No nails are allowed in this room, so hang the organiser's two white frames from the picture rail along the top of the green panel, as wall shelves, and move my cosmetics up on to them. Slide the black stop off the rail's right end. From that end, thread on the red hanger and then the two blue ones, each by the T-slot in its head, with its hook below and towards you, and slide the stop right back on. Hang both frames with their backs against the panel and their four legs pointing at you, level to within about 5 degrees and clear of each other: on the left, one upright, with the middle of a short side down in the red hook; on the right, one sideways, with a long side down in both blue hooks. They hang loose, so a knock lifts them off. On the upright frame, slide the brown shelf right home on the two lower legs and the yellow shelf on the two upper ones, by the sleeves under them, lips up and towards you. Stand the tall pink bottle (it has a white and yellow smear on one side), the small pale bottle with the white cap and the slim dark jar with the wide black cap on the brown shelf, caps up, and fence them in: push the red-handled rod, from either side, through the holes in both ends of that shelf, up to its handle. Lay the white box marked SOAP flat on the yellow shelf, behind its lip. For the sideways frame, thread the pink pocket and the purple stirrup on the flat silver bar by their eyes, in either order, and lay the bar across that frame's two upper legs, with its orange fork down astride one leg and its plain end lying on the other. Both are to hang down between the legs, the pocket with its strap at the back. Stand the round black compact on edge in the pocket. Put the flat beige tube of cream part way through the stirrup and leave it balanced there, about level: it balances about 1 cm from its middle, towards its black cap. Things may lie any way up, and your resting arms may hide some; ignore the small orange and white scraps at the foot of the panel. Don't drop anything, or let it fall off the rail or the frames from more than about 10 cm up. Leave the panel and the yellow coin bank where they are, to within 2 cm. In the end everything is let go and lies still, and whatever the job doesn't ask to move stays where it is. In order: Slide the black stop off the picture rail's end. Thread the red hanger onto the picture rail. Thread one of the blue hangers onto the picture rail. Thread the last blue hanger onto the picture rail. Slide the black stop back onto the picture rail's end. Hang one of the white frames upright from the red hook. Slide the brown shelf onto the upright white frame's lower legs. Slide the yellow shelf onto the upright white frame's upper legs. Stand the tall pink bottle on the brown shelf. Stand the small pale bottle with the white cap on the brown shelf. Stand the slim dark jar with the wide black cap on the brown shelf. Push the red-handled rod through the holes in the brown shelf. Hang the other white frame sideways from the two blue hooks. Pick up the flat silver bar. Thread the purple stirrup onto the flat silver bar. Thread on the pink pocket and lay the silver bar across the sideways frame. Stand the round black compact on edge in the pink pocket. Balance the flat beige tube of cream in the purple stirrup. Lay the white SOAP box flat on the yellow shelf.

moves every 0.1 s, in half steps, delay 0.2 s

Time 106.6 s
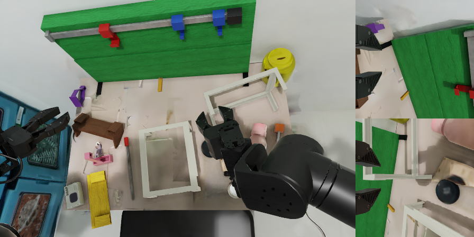C568 R488665310480571568404499472041e571593223 L370664319538556574589500454040e338612188

R495512511
R497506506
R496502503502500500480
R496502503502500500480
R498502500500500500464
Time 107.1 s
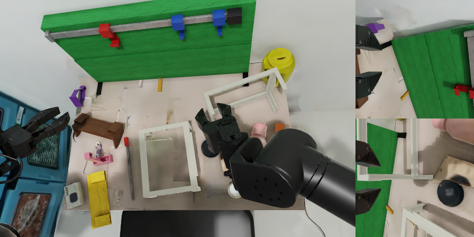C568 R487669314480570568404499472039e568597225 L370664319538556574589500454040e338612188

R500502500500500500473
R498502500500500500485
R498502498500500500493
R500502498500500500492
R500500498500500500492
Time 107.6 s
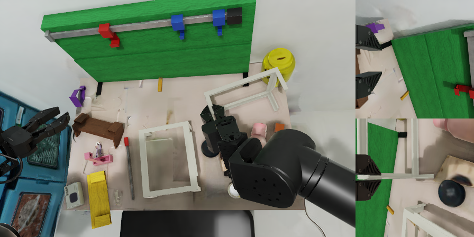C568 R487669314480570568404499472008e568598225 L370664319538556574589500454040e338612188

R500492498
R500482500
R496458501501500506492
R492438503501502510492
R480420505499504522492
R471410506497506535492
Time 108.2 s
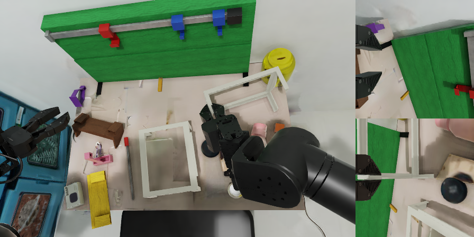C568 R487664314478570568404496473008e570595225 L370664319538556574589500454040e338612188

R459410512496508545492
R447416513495508553492
R436432521494508557492
R429450526494510557492
R422470535492512558492
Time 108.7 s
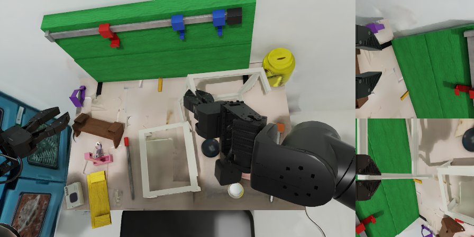C568 R475642316456560567412458480008e573589223 L370664319538556574589500454040e338612188

R416482538492510560492
R413496546492510560492
R414506550490510560492
R417508556490510562492
R421510561492510560492e395584512
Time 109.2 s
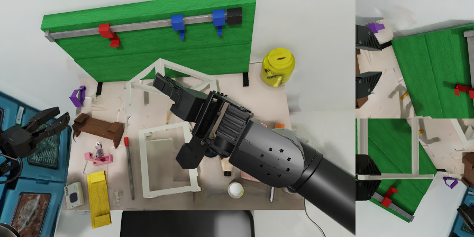C568 R455635327436534569445417491008e560608223 L370664319538556574589500454040e338612188

R432510562491510556492
R439508559491508554492
R458504546495506537492
R472502530497504523492
R486496514500502512492
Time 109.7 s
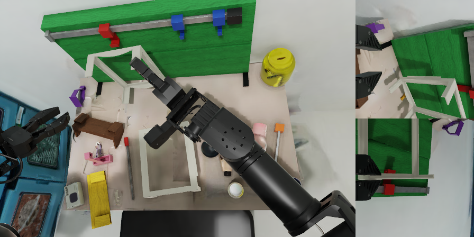C568 R438637341432505573493400500008e538625227 L370664319538556574589500454040e338612188

R492498503
R496496501
R496496501
R496496499
R496496499
R496494499
R496494499
R496496499
R496496499
R496494499
R496494499
R496496499
R496496503
R499494506
R498492516498498500492
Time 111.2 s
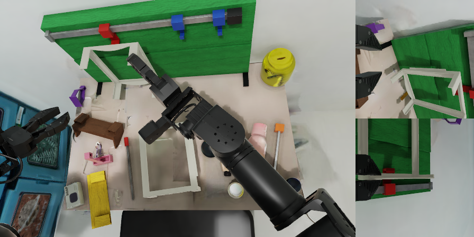C568 R436637345433501574500400501008e532627229 L370664319538556574589500454040e338612188

R500490526
R500490532
R498494529
R496494517
R497496510
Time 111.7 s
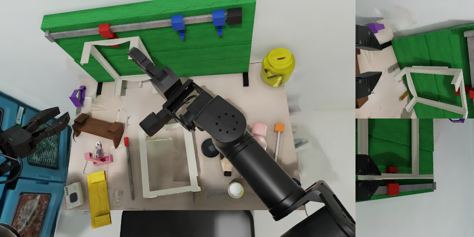C568 R436637350433502574500400502008e532626233 L370664319538556574589500454040e338612188

R495502511
R495506509
R494508503
R496506501
R496506499
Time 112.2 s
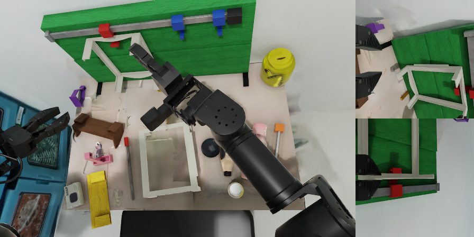C568 R437638353433501574500400502008e530626236 L370664319538556574589500454040e338612188

R496506499
R494506499
R494502499
R494500499
R496500499
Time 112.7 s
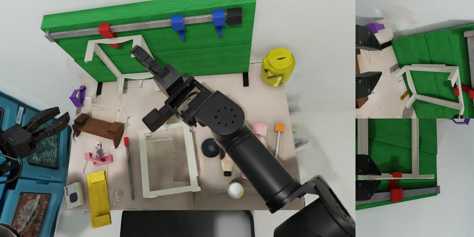C568 R437640353433502574500400502008e530626236 L370664319538556574589500454040e338612188

R496500499
R496500499
R496500499
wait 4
R500498500500500500518 L505492491505506505500
R500498500500500500518 L512484482508510511500
R505498493500500500515 L518480467513520524500
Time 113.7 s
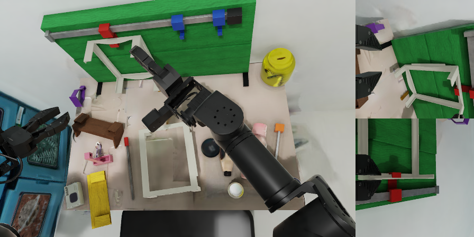C568 R436641353432501574500400502010e530626236 L370663318538555574588503453040e338611186

R511498488500500500506 L523478459521530534500
R523502477 L520496457523536537500
R532500469 L513514460526536541500
R539500462 L503540465524536541500
R541500462498502502500 L498556472521536539500
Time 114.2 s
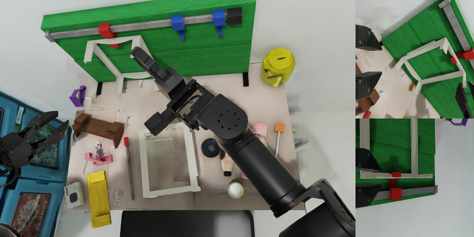C568 R439640350432501573500400501024e533626233 L374659311541553575570535438040e334604183

R551502457489506510500 L497570478524536541500
R558504454482512517500 L499576480524536541500
R574510450471518524500 L507578479523536539505
R586514448462522531500 L513576480524536541505
R600516448458526534500 L527568476521534538500
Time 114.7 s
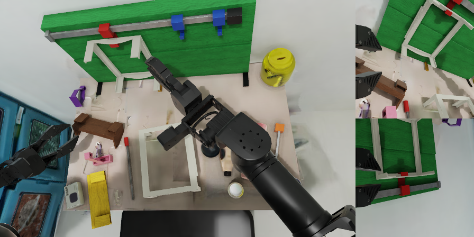C568 R451640339436502577510401511024e541624220 L374674305545552573526570434041e329600188

R608520449456526534500 L537554475523532533500
R614522450456526534500 L533536477515524524500
R619524456456526534500 L526524482508514515500
R617526458458526534500 L515506494505506507500
R620528462458526534500 L508500499
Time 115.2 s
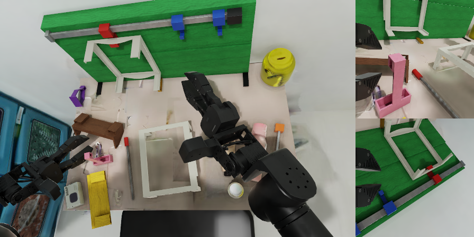C568 R478644328452516586546421540024e548618196 L380688300548553570485583446044e327602193

R618534464458526534500
R619534468458526532500
R615538470456526534500
R613538473458528534500
R602540476460526532500
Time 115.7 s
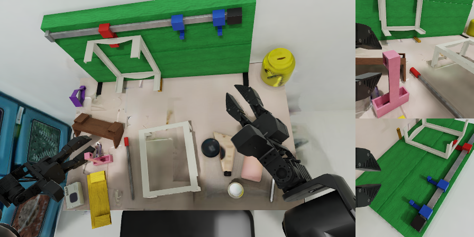C568 R507653319464537585577460550024e551610181 L382688299549553570483584448044e327602193

R590538478462524531500
R565526487475518522500e490508499
R544516494485512512500
R518506498493506507500
R508500501
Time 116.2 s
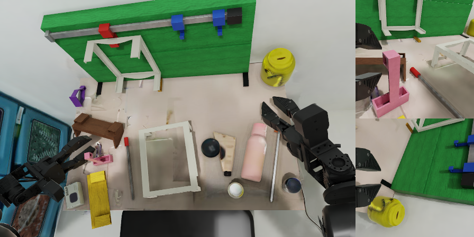C568 R529664313468555577592498540024e549609177 L382689299548553570483584448044e327602193

hold
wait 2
L503504504
L507508509
L513516520
L518522528
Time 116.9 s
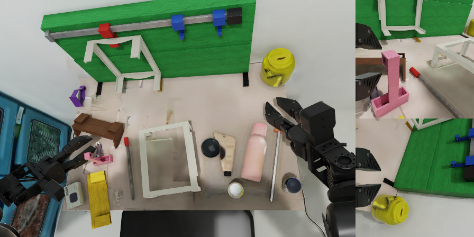C568 R530664313468555577592499539024e549610177 L383689300549553569483584448044e328604195

L523524535
L525526537
L522522531
L518518526
L508512517
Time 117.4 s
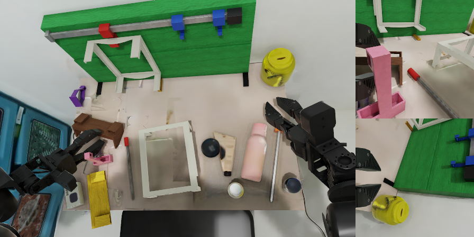C568 R530664313468555577592499539024e549610177 L388695307549553569483584448045e332610200

L503506510
L503504504502500500484
L502502500502502500484
L502500500500502500460
L500500502500500500466
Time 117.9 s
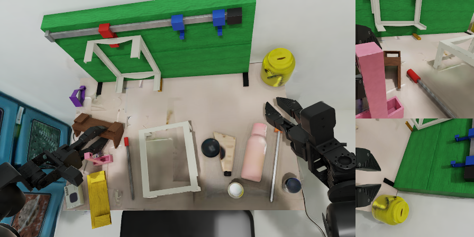C568 R530664313468555577592499539024e549610177 L390697310549553570483584449033e334614202

L500500500500500500479
L500500500500500500485
L498500500500500500485
L498500500500500500485
R482494500505494493500 L498488500
R466488501510488487500 L498478500
R433478495523478475500 L493452507
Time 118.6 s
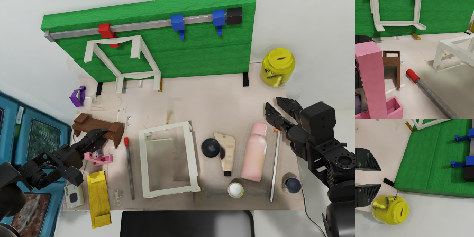C568 R529663314468555577592497540024e549609177 L390697310549553570483584448016e333613202

R408470492532472465500 L489434510
R385470485531466461500 L490412517
R381466486533464459500 L492400519
R379464488537464459500 L514386516501496490490
R379464488537464459500e520500528 L532380510498494482490
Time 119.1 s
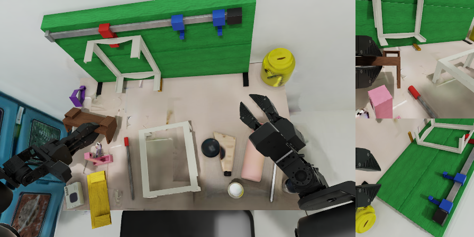C568 R510655313465545582575461553024e552607177 L388682312548553569483584448016e329608200

R378462490535462459500 L557386500491488467490
R380456492537462459500 L570388499488480453490
R384458493537464459500 L586398492485478448490
R386460493535466461500 L590402496485478446490
R403470501526472470500 L600408497486478443490
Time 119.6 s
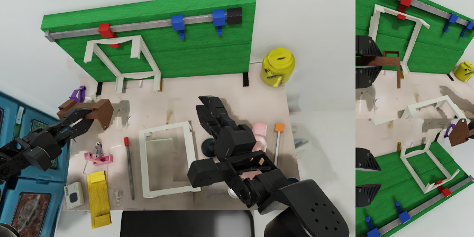C568 R481645311454533582532420550024e557607186 L400654314553545572514579440016e332608194

R419478511521478479500 L605410498486478443490
R450492519513490488500 L609414503484478442490
R470500518504496497500 L609414512484476442490
R487502512 L604420520486476441490
R494502503 L599426529486478439490
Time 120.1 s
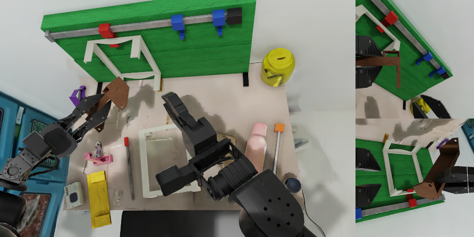C568 R461640313446529579505407538024e555613196 L425634314555529578562549439016e351622188

R498502498 L583440547484478440490
L573444561484476442490
L549462580488480453490e586530569
L534470590491486463490e554524588
L510484577496492482490
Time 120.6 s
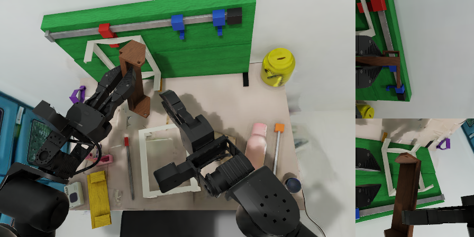C568 R460640314445529579505407537024e554614198 L446618326547514587588500452016e383634194

L504488556499498494490
L496496531e489504536
L495496511e482502517
L496502503
hold
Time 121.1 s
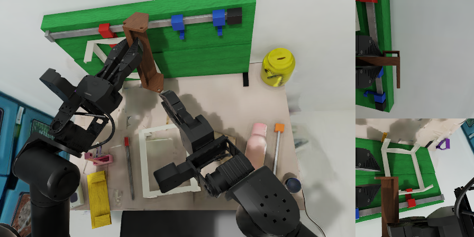C568 R460640314445529579505407537024e554614198 L449615340545511589589487456016e389638208

hold
hold
hold
hold
hold
R497502504
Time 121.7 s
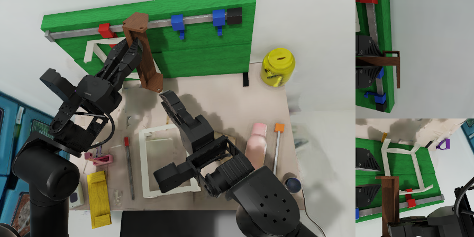C568 R460640314445529579505407537024e554615198 L449615340545511589589487456016e388638209

R491504511
R483508524
R477512535502500500500
R471512542
R469512542
R475508538
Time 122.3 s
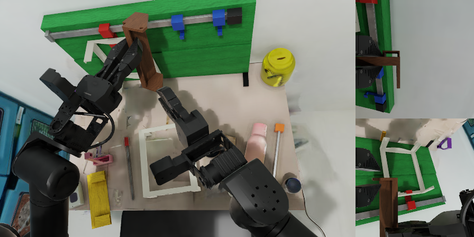C568 R457643319445529579505407537024e550619201 L449615340545511589589487456016e388638209

R478506531
R487502520
R491500511
R495500507500500500494
R497500504500500500494
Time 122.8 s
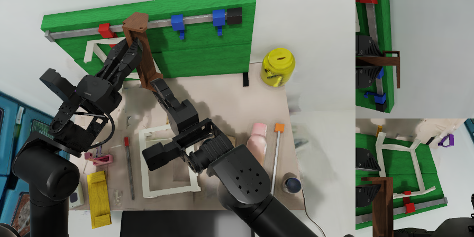C568 R452645327445528579505407537024e544624208 L449615340545511589589487456016e388638209

R498498502500500500477
R498498502500500500479
R498498502500500500488
R498500500500500500494
R498500500500500500494
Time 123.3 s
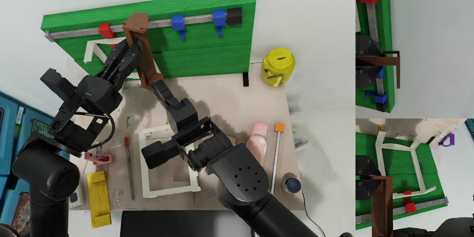C568 R451645327446528579505407537006e543624208 L449616340545511589589487456016e388638209

R498500500500500500494
L500498500500500500514
L500498498500500500511
L495498493500500500509e464500505
L492498487e450498505
L486496474
L487498461
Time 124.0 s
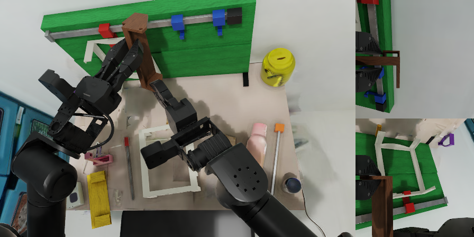C568 R451645327445528579505407537006e543624208 L448615339545511589589487457025e384638208

L472508459e441488470
L462514461496500503500e428484471
R499496492501496490494 L444534471491500509500
R496494486500492482494 L430546477489502510500
R489492477499484466494 L411562482487500512500
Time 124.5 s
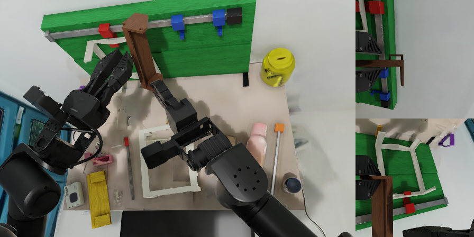C568 R451646327446530579503407537006e543624209 L442615331545512588589488456025e371635203

R486496470498478452494 L401570483486500514500e432466461
R480504474499474446494 L397572484484500514500e435462464
R477514481498472444494 L393574486484500514500
R475532493498470442494 L393578484484500514500
R474542505498470442494 L391578484484500516500
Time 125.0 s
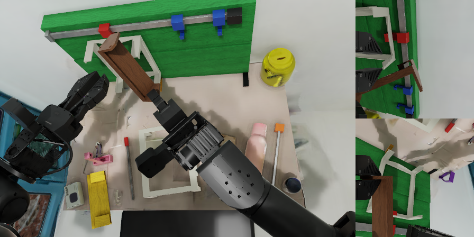C568 R449649320450554567460416538006e547621218 L419630326545526585589491456025e357628194

R476558519498472442494 L391578484484502514500
R475564528500472441494 L391576484484502514500
R479576535498472440494 L391576482484500514500
R478580543498472440494 L393574482484500514500
R483580553498474444494 L399572481483500512500
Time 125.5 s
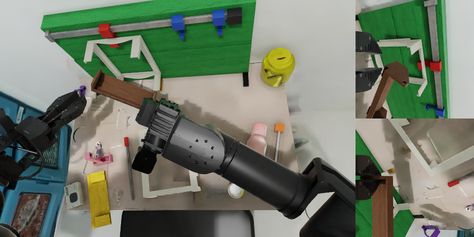C568 R444666321472579554415454524006e537620240 L393648322543542580589496454025e346619188

R485578554497474446494 L403568483485500512500
R492558545499482460494 L428552488489500510500
R495534535500488474494 L450536491491500507500
R498518516498494486494 L477518493
R497504506 L489510495e504502497
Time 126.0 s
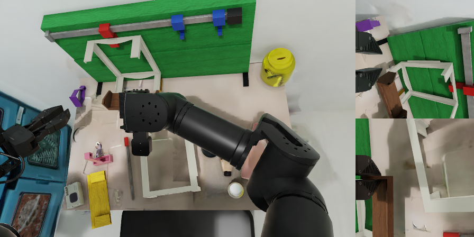C568 R441685332499588548400496505006e517616260 L372662319539554574589500454025e340613187

L497508494
L498504498
L498502498
L498504498
L498504498
